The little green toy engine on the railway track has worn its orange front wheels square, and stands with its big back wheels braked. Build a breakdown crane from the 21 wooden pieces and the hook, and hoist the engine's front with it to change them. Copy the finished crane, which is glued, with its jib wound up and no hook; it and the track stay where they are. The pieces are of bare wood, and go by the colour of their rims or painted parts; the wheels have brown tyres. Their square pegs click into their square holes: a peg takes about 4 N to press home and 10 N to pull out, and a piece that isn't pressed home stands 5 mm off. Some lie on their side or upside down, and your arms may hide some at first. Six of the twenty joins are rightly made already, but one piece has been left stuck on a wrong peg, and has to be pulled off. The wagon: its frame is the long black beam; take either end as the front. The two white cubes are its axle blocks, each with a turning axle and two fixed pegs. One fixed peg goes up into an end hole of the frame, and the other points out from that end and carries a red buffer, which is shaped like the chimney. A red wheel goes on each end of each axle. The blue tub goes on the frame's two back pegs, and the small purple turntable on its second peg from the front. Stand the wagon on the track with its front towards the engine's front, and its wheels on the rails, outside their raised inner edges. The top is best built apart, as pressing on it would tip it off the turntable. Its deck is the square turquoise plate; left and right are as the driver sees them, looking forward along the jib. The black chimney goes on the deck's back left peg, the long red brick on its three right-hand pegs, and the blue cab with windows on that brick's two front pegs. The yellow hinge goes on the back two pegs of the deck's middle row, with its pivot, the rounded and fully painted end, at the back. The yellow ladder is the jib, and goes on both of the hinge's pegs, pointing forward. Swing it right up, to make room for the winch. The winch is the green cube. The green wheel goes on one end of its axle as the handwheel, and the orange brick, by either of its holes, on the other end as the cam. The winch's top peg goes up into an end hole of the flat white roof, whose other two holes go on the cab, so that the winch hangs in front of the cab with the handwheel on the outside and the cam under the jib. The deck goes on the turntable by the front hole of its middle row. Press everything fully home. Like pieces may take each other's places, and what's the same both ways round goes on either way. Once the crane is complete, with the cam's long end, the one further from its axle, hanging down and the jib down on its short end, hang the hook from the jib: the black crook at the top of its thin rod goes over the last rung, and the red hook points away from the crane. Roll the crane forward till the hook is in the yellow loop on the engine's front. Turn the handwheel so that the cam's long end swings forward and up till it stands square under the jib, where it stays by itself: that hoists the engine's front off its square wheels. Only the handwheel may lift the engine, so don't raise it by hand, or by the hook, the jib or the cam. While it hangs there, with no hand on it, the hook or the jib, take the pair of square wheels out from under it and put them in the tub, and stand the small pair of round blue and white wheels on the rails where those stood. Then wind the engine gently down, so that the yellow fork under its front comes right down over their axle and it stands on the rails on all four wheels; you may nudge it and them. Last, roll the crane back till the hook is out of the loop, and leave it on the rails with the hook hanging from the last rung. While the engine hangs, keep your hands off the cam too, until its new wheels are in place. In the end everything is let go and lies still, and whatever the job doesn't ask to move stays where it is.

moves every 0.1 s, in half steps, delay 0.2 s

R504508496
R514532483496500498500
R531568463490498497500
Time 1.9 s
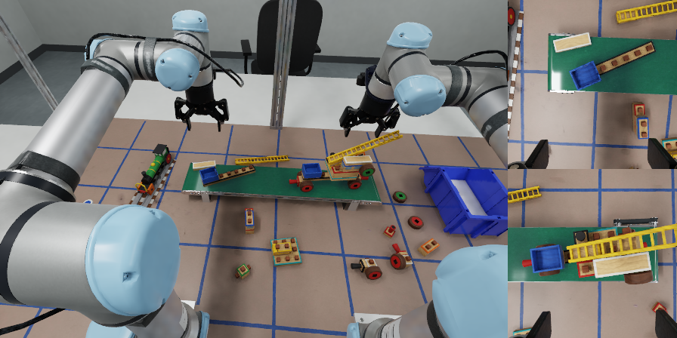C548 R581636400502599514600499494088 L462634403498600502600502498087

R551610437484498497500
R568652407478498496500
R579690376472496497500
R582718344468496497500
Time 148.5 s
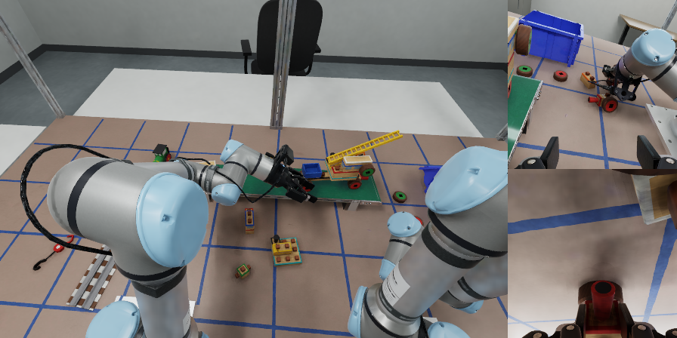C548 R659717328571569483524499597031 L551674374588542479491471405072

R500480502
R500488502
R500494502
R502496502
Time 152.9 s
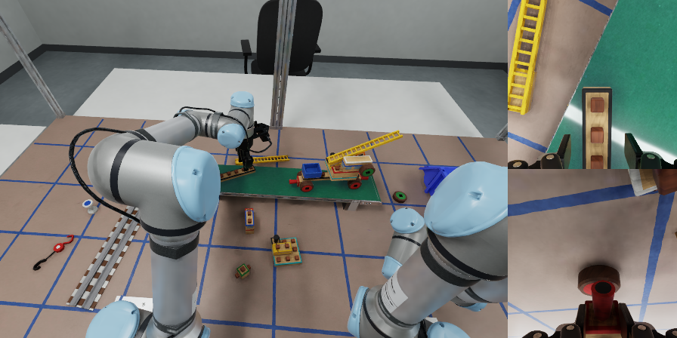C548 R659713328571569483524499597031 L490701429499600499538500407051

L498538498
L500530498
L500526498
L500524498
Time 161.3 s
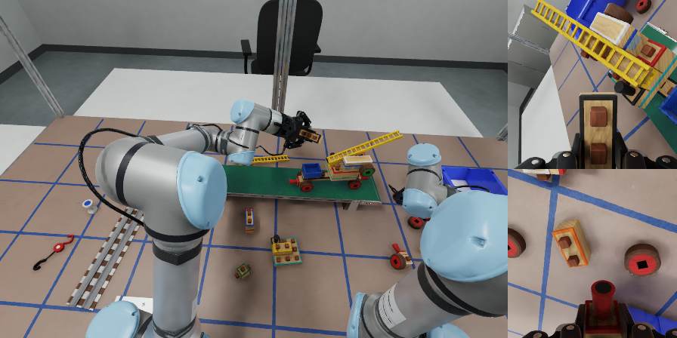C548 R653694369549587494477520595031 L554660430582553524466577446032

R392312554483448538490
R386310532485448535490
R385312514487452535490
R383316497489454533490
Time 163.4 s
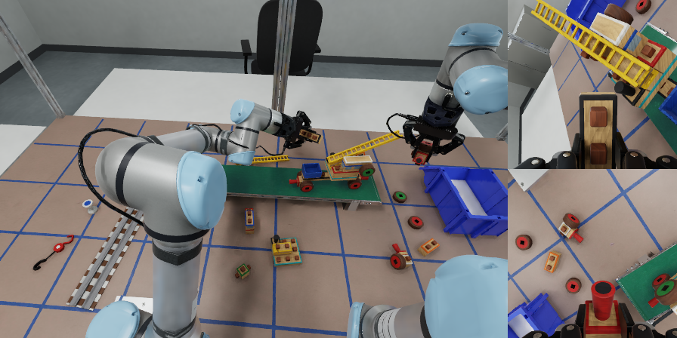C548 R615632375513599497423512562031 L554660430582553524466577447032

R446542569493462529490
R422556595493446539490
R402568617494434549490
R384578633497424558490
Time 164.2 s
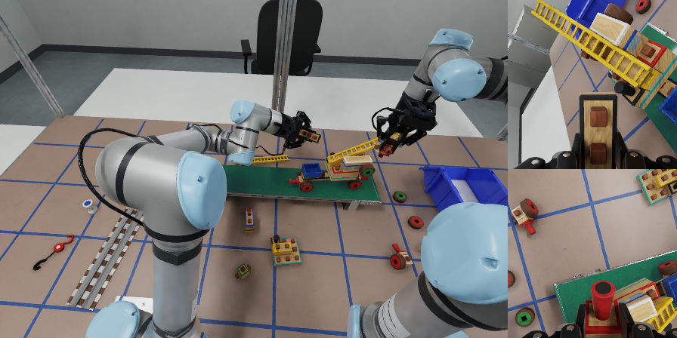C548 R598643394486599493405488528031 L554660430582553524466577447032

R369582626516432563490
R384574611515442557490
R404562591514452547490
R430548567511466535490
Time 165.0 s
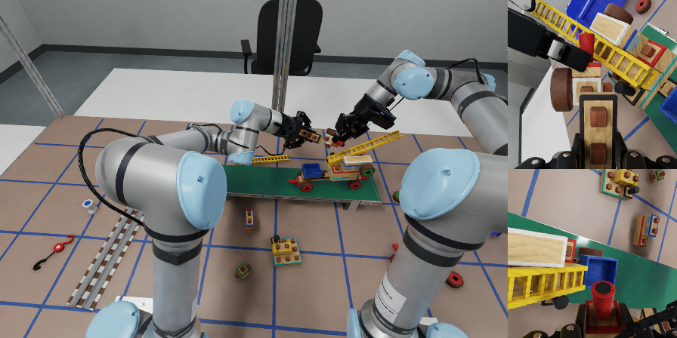C548 R572658420449585486418448479031 L554660430582553524466577447032

R498506504
R500506502
R500504502
R500504502
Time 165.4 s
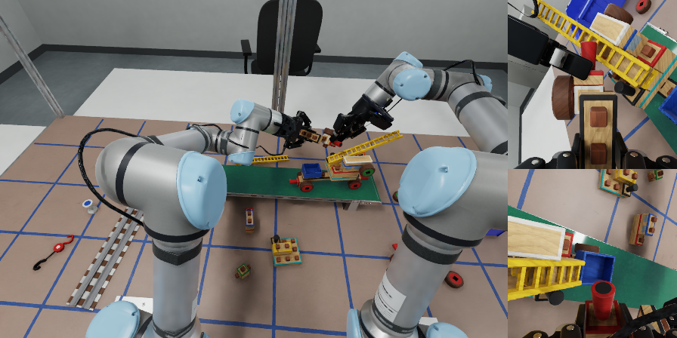C548 R571659421448584486419446476031 L554660430582553524466577447032

hold
hold
hold
hold
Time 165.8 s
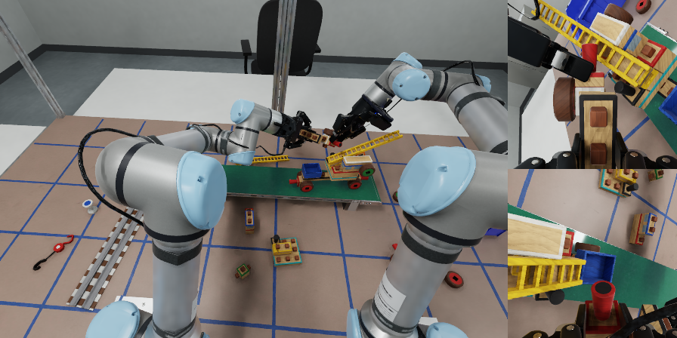C548 R571660421447584486419446476031 L554660430582553524466577447032

hold
R498500496500502498490
R493498493
R489498491498504496490
R485496489
R485496489
R487496489500504498490
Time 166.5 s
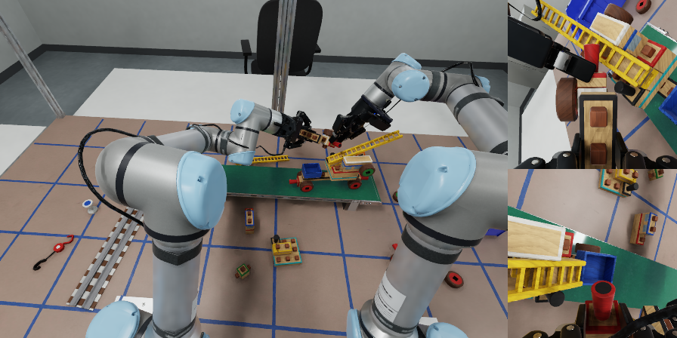C548 R570660421448584486419446478031 L554660430582553524466577447032

R489496491
R489494493
R489494493
R489492495
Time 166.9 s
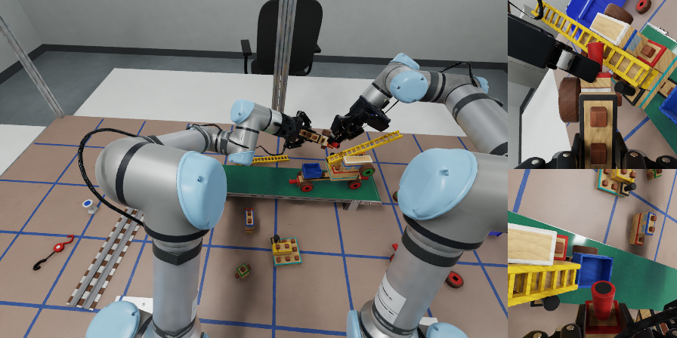C548 R569660419449585486418447479031 L554660430582553524466577447032

R489492495
R490492497
R492492497
R494494499
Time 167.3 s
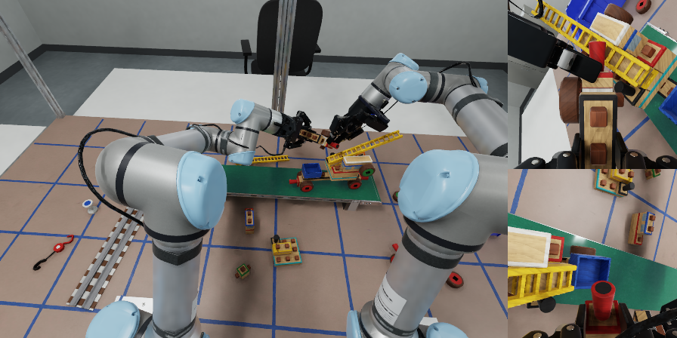C548 R568660419449585487418447480031 L554660430582553524466577447032

R494494499
R496494498
R496494498
R496494500
R496496500
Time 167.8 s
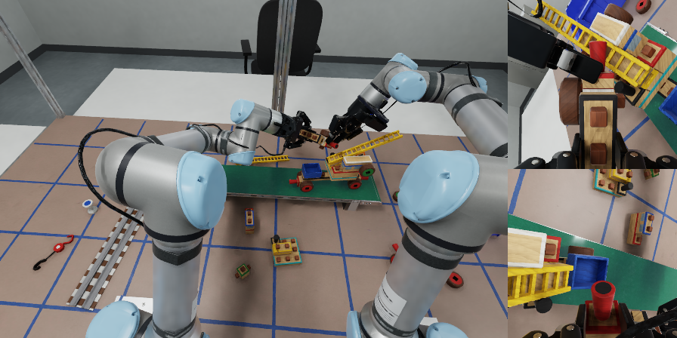C548 R567659419449585487418447480031 L554660430582553524466577447032

R498496500
hold
hold
R502498498
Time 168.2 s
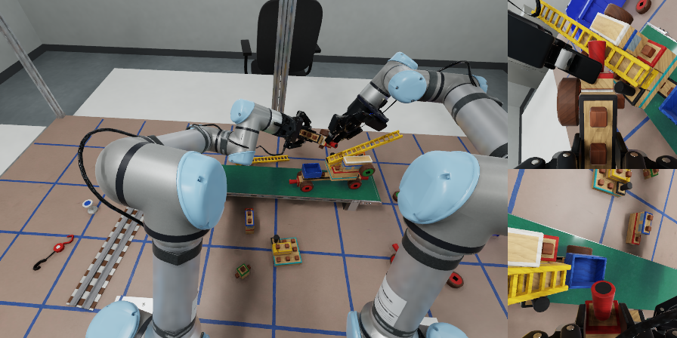C548 R566659419449585487418447479031 L554660430582553524466577447032

R500500498
hold
R498500498
R498500500
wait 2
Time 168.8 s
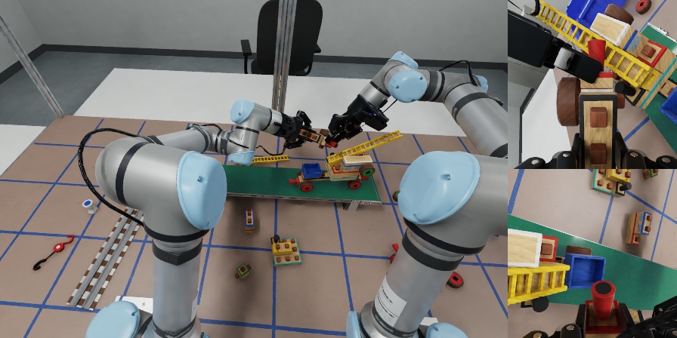C548 R566658418449585487418447479031 L554660430582552524466577447032

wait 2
R496498500
R494496499
R492496499
R490494499
R490494499
R492492499
R492492499
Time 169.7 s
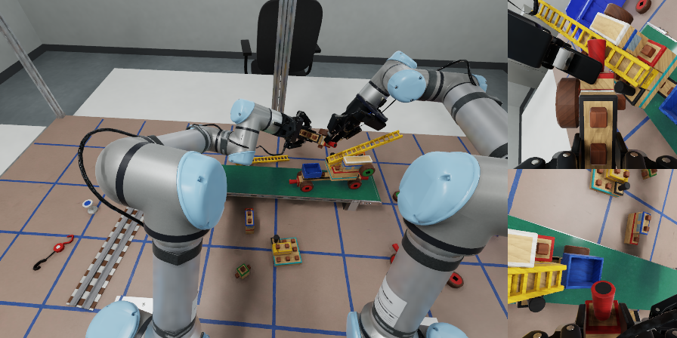C548 R565658418449585487418447480031 L554660430581553524466577447032

R492494499
R492494499
R492494499
R494494499
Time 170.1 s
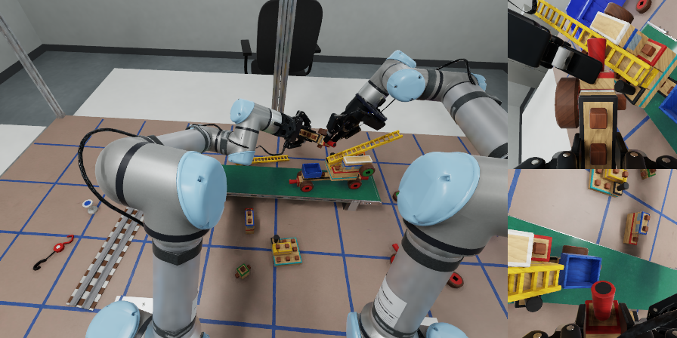C548 R565657418449585487418447480031 L554660430581553524466577447032

R494494499 L502500496
R496496498 L502500496
R496496500 L502500496
R496496500 L502500496
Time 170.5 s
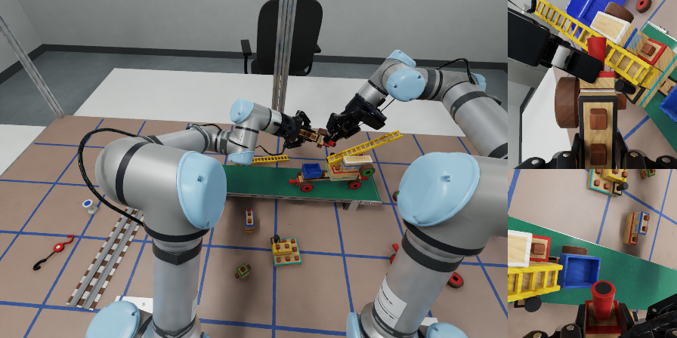C548 R564657418449585487417447480031 L553660430581553525466577447032

R496496500 L502500496
R496496500 L502500496
R496496500 L504500496
R496496500 L504500496
R496496500 L504500498
R496496500 L504500498
R496496500 L504500498
R496496500 L504500498
R498498500 L504500496
R500498498 L504500496
R502498498 L504500496
R504498498 L504500498
R504500498 L502500498
R504500498 L502500498
R506502497
R506502497
R506502499
R506502499
R506502499
R506502499
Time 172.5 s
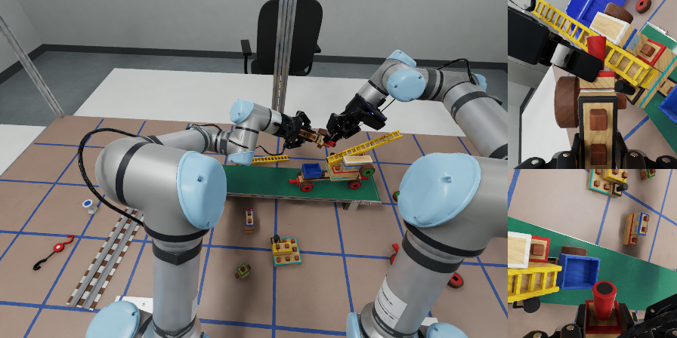C548 R564657418449585487418447479031 L554660430582553524466577446032

R504502500
hold
hold
hold
R490494501
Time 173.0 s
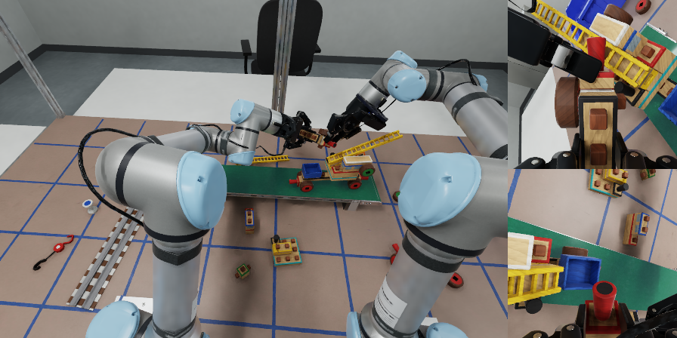C548 R565657418449585487418447479031 L554660429582553524466577447032

R480488502
R480488502
R480488502
R482490502
R484494501
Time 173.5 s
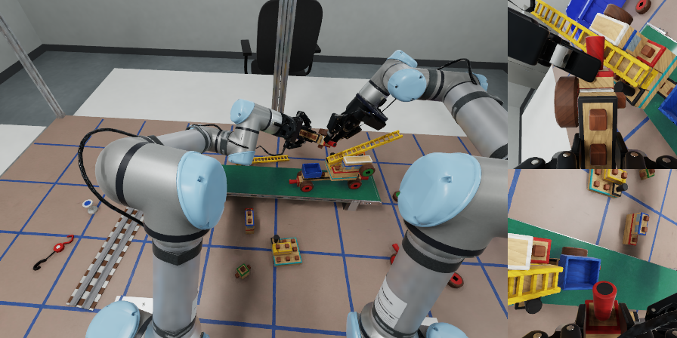C548 R565657418449585487417447480031 L554660430582553524466577447032

R486496501
R490496501 L504500496
R490498501 L504498496
R492498501 L504498496
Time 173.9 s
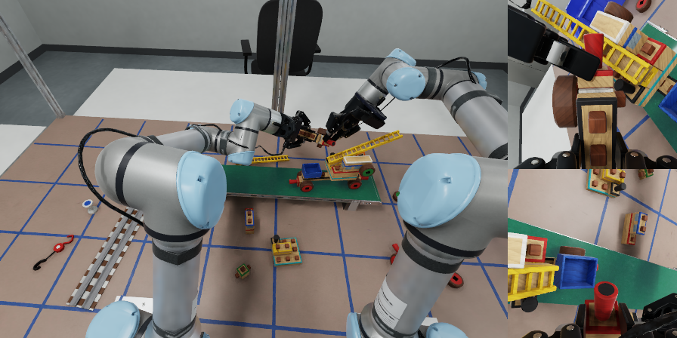C548 R564656418449585487417447480031 L553660430581553525466577447032

R492498501 L504498496
R492498501 L506500495
R492500501 L506500495
R492500501 L506500495
R492500501 L506500495
R492500501 L506500495
R492500501 L506500495
R492500501 L506500495
R488496501 L506500495
R484494501 L506500495
R484494501 L506500495
R486494499 L506498495
R488496501 L505498493
R488496501 L505498493
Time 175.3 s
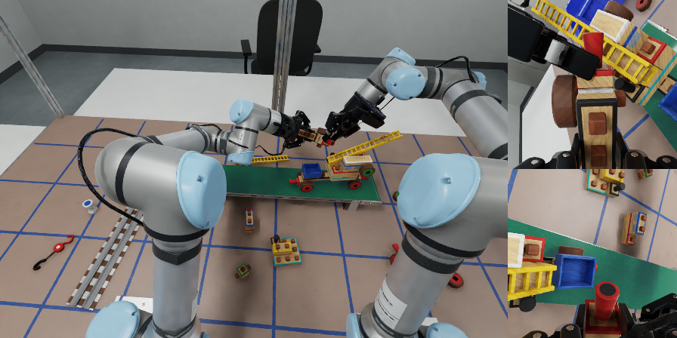C548 R563655418449585487417447480031 L553660430581553525466577447032

R490498501 L505498493
R490498501 L505498493
R490498501 L505498493
R490498501 L505498493
R490498501 L505498493
R490498501 L505498493
R490498501 L505498493
R490498501 L505498493
R490498501 L505498493
R492498501 L505498493
R492500501 L507498493
R496500500 L507498493
R502502500 L507498493
R506504501 L505498493
R506504501500500500490 L505498493
R510506501 L505498493
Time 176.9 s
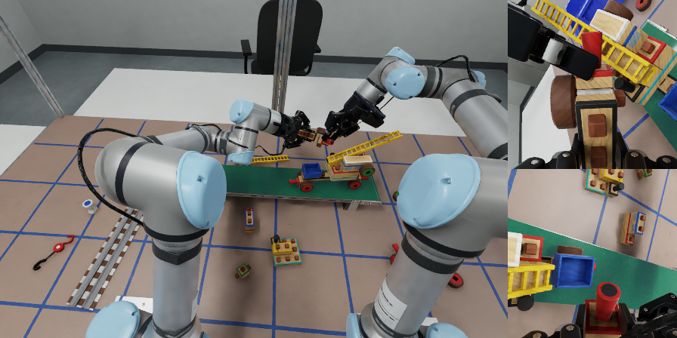C548 R563655418449585487417448480032 L553660430581553525466577446032

R512508503 L505498493
R514508503 L505498493
R514510505 L506498495
R514510505 L504498496
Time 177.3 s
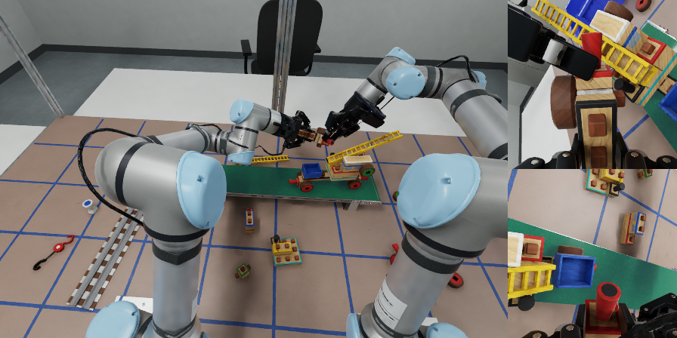C548 R563655418449585487417447480032 L553660430581553525466577446032

R516512505 L504498496
R514512505 L504498498
R514512505
R512512505
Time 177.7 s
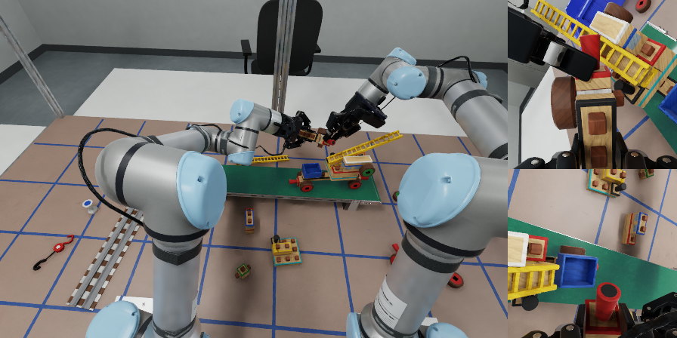C548 R564656418449585487417448480032 L553660430581553524466577446032

R512512505
R514512505
R514512505
R514510505
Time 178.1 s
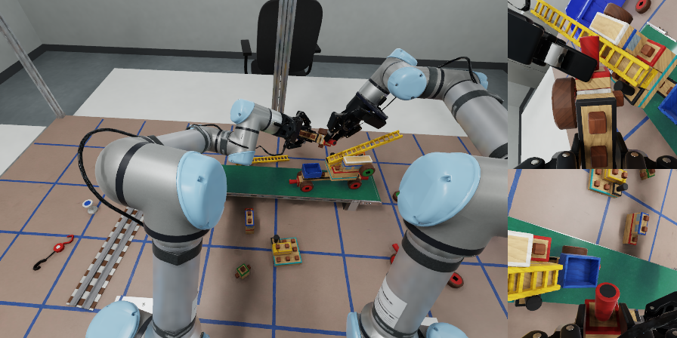C548 R565656418449585487417447480031 L554660430581553524466577446032

R512510503
R512510503
R512510503
R510510501
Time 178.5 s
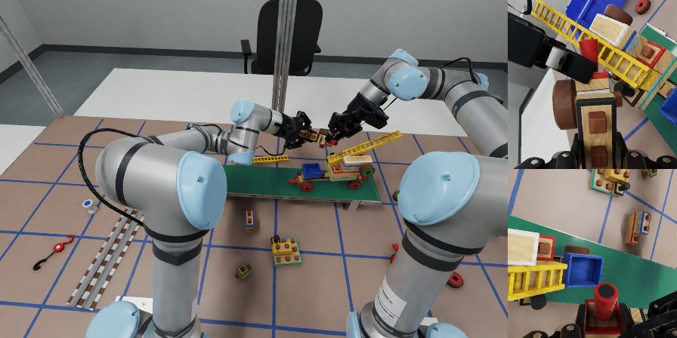C548 R566657419449585487417448480031 L554660429582553524466577446032

R510510501
R508508501
R506508501
R506506501
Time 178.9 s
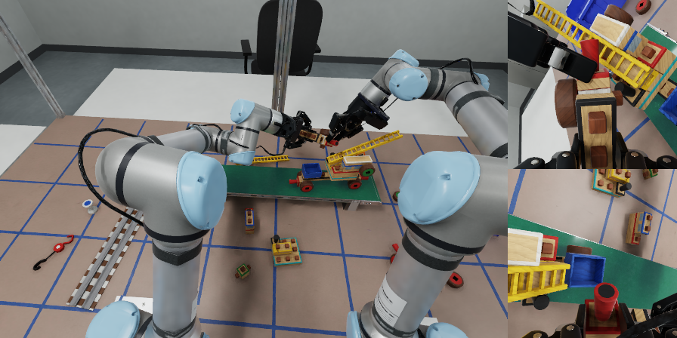C548 R567657419449585487417448480031 L554660429582553524466577447032

R506506501
R504506502
R504504500
hold
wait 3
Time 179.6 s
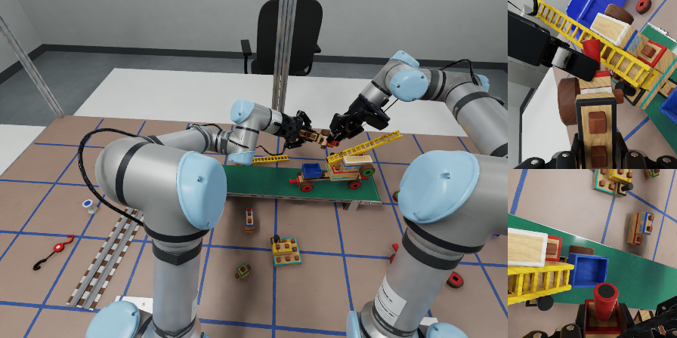C548 R568658419449585487417448480031 L554660430582553524466577447032

hold
L498470500510496497490
L496412500528490493490
L494380497537486489490
L495392494533488491490
L497420494523492492490
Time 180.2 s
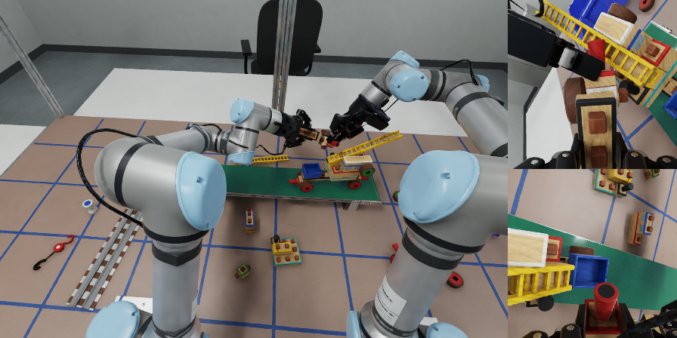C548 R568658419449585487417448480031 L553657430582551528468580449032

L497454494514496495490
L500476496508498497490
L500488496
L500494496
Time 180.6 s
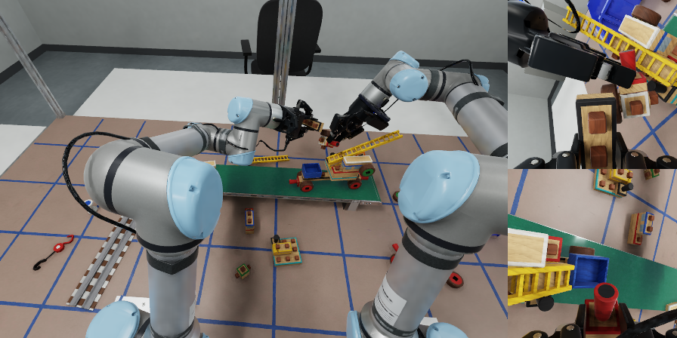C548 R568658419449585487417448480031 L553646430582544536472586457032

L502496496
hold
hold
hold
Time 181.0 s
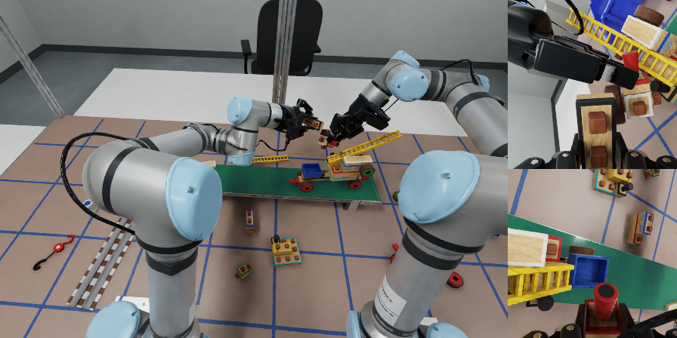C548 R568658419449585487417448480031 L553645429582543537473587459032

L500500502
L501498510504498500490
L504494518510496497490
L507488528517494492490
L509482537525490490490
L510474543531488485490
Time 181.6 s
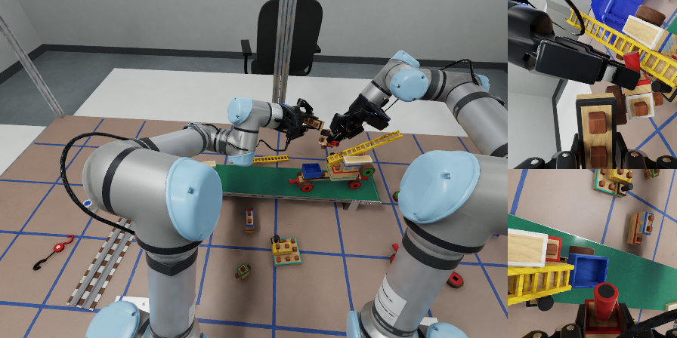C548 R568658419449585487417448480031 L553644430582542539473588460032

L512466547537486483490
L510460547542484478490
L510454543548482474490
L505450536551482469490
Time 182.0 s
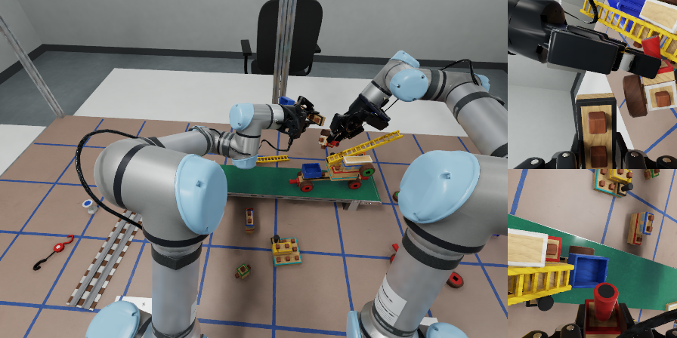C548 R568658419449585487417448480031 L554641435582533547480593470032

L502448524553482467490
L495446511553482463490
L490448497555484461490
L484450483552486457490
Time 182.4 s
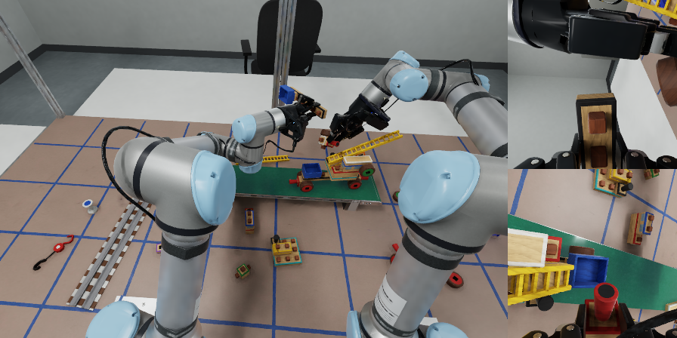C548 R568658419449585487417448480031 L555635439581512558493599489032

L479456470552488457490
L474462460550490455490
L471470450546492458490
L469476447543494460490
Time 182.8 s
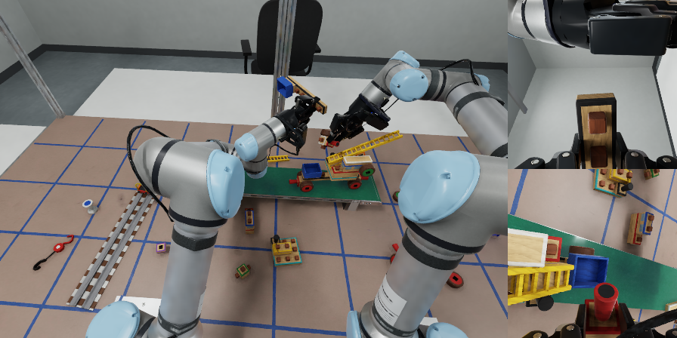C548 R568658419449585487417448480031 L554629438577486562510599511032

L469484445537494463490
L471490448533496467490
L474494454526498474490
L481498466518498480490
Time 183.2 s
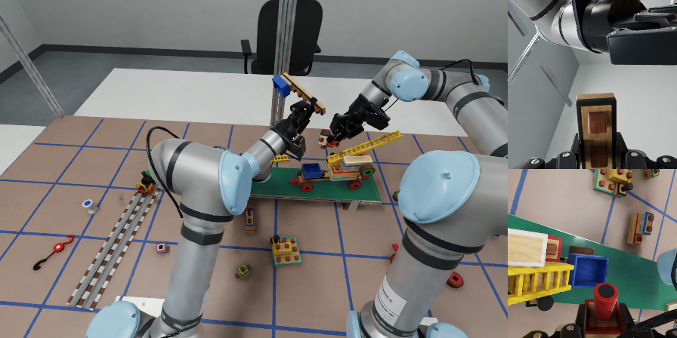C548 R568658419449585487417448480031 L550625432570462560525592529032

L488500477513500487490
L493502489507500493490
L495502494
hold
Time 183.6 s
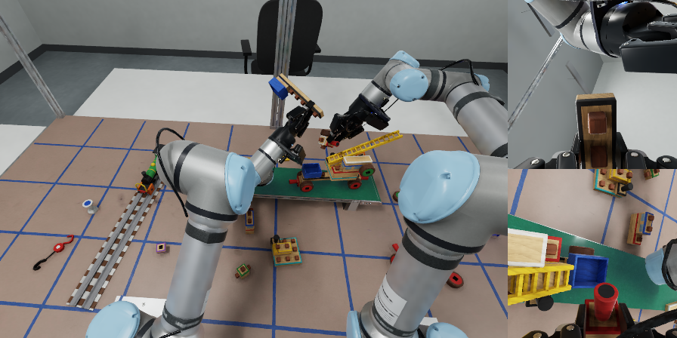C548 R568658419449585487417448480031 L548625427566450557533587537032

hold
hold
hold
hold
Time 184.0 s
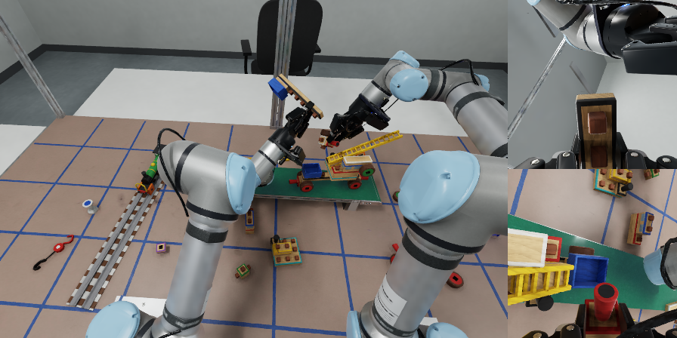C548 R568658419449585487417448480031 L547625426565449556534586538032

hold
R502498500504498498490
R506488497515494491490
R512474495530486481490
R519452492549478469490
R529428489566470458490
R535404489580466449490
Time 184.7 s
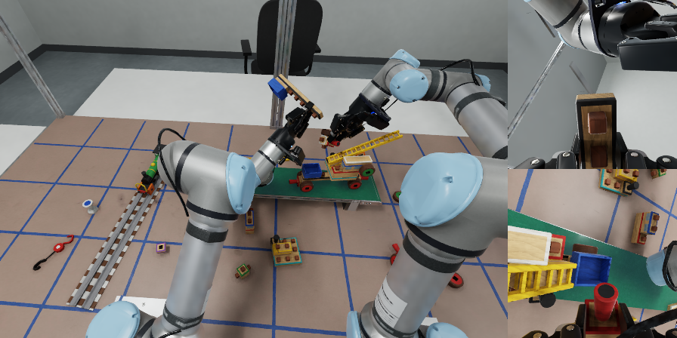C548 R568657419453587490416452475031 L547625427565449556534586538032

R543382484587466442490
R544364480591468440490
R546352474589474440490
R541354470581480444490
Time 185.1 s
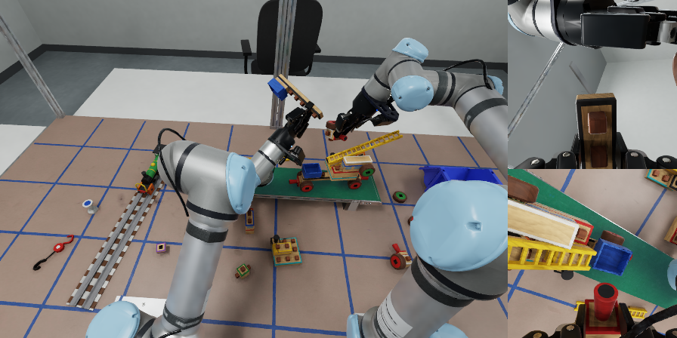C548 R572647417470595513414480453031 L547625427565449556534586538032

R537366469570486451490
R528396471553490463490
R518430478536494475490
R511458485521496486490
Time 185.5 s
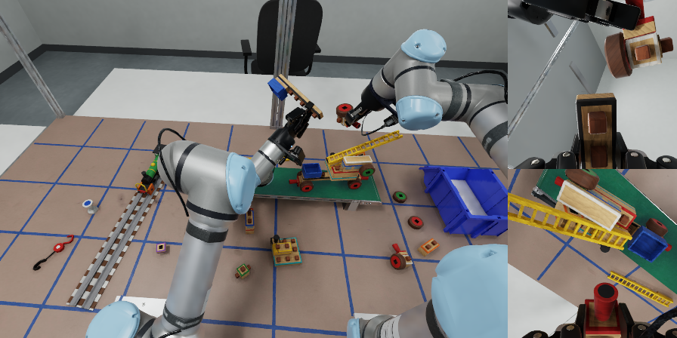C548 R578630415490589544419518444031 L547625427565449556534586538032

R505478491511498493490
R502490496
R500494498
hold
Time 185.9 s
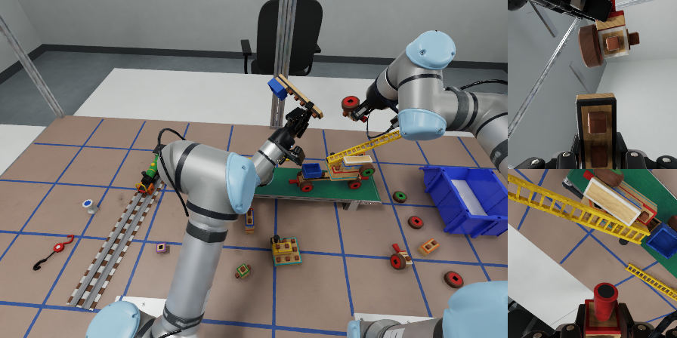C548 R579624413496584554422531446031 L547625427565449556534586538032

R492498505504500498490
R471496515511498493490
R442490527523498486490
R415484534533498483490
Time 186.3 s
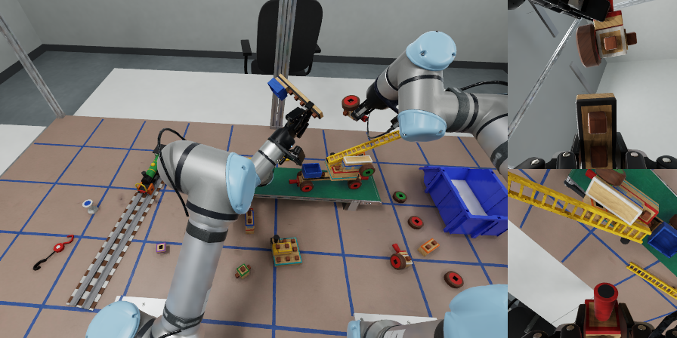C548 R579623413496583555422532446031 L547625427565449556534586538032

R401480533537498483490
R408482526535500487490
R431486516525500492490
R457492510516500497490
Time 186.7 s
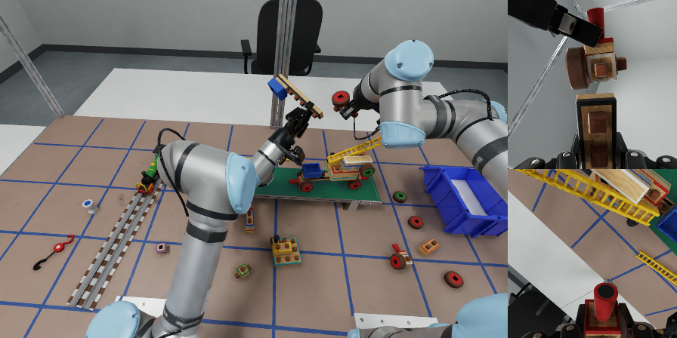C548 R571621416501577564425543449031 L547625427565449556534586538032

R476498504508500499490
R488502503
R494504503
R498504502
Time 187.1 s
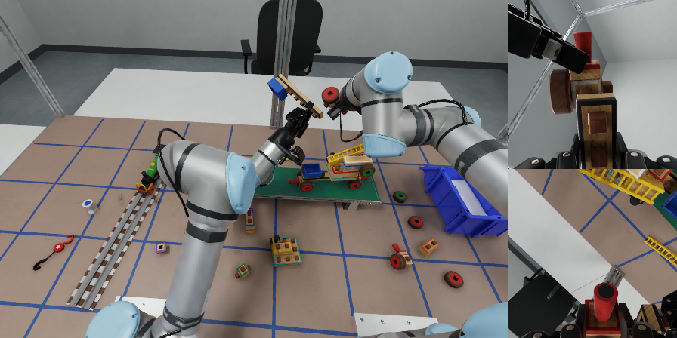C548 R564619417503571571427549453031 L547625427565449556534586538032

R500504502
hold
hold
hold
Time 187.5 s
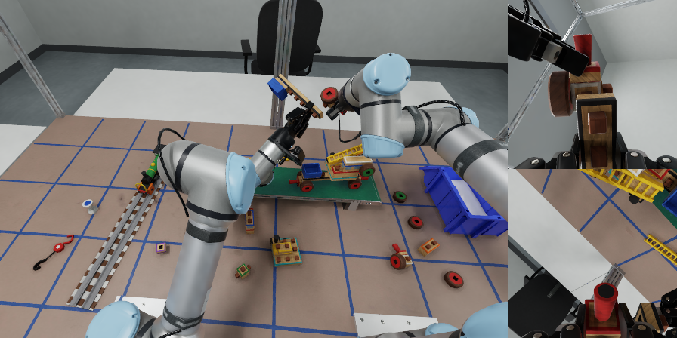C548 R564619417502570571426549454031 L547625427565449556534586538032

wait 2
R500504500
R498508500502498498490
R496512500
R494514499
R494514499
R492512499
R492510497
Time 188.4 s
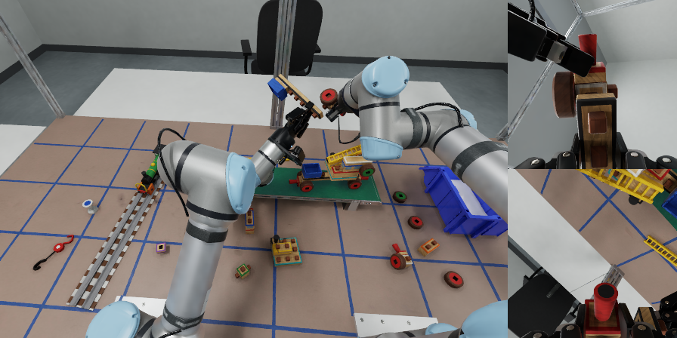C548 R563621418502570571427550453031 L547625427565449556534586538032

R490508497
R490506497
R490504497
R490504497
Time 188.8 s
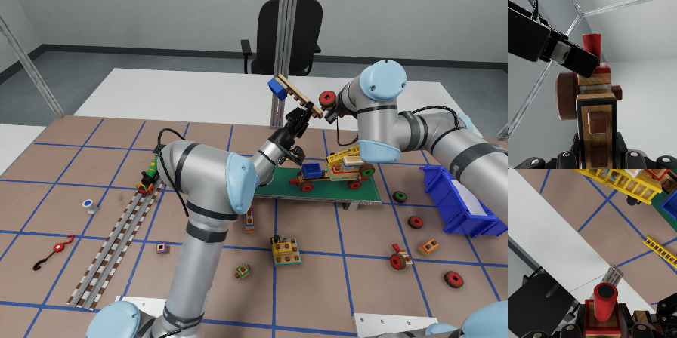C548 R563622417502570571427550453031 L547625427565449556534586538032

R492502497
R494502497
R494502497
R496502496
